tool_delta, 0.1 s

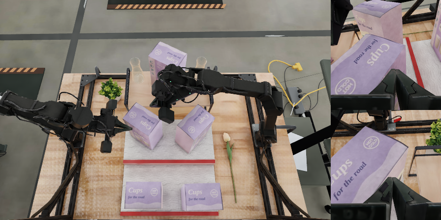R -53 733 356, -74 67 -6, -1 8 100, 0. L -139 737 260, 88 47 2, -5 15 -99, 0. Camera 1023, -1 91 42, 100 1 0

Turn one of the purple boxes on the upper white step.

R496502502499500500500 L496500502500500500500
